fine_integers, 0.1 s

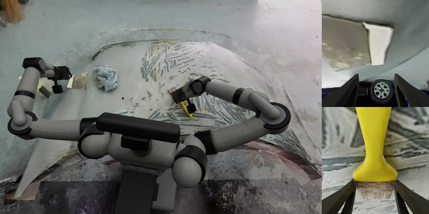R 408 -97 983, 30 26 -92, -65 76 0, 50. L 418 552 999, 42 4 -91, -23 97 -6, 47. Base. Camera -62 -57 1797, 43 5 -90, 16 -99 3
40808,-9713,98296,-9561,25810,2022,5029,41794,55203,99859,-3313,26854,-174,4694,0,0,0

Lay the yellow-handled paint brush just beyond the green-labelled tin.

40827,-9769,98487,-9602,25818,1928,798,41697,55265,99746,-3326,26866,-174,4814,-26,-8,2
